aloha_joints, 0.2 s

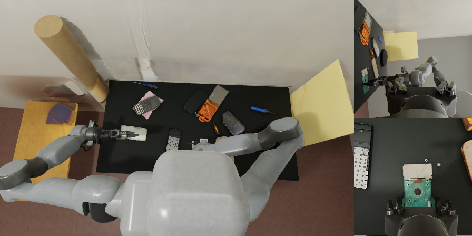R joints 11 47 -98 124 141 10 59, 200 -135 11, 0 1 -100, -1 -100 -1, 65. L joints 30 -10 48 -91 -99 35 79, 275 201 287, 6 -99 11, -9 11 99, 80. Camera 63 -2 1274, 29 0 -96, 4 -100 1
[0.515, -0.173, 0.838, -1.593, -1.730, 0.605, 1.373, 0.90, 0.197, 0.823, -1.716, 2.163, 2.459, 0.171, 1.037, 0.73]

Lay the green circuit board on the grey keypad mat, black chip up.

[0.515, -0.173, 0.838, -1.593, -1.730, 0.605, 1.373, 0.89, 0.199, 0.816, -1.719, 2.163, 2.458, 0.166, 1.034, 0.66]
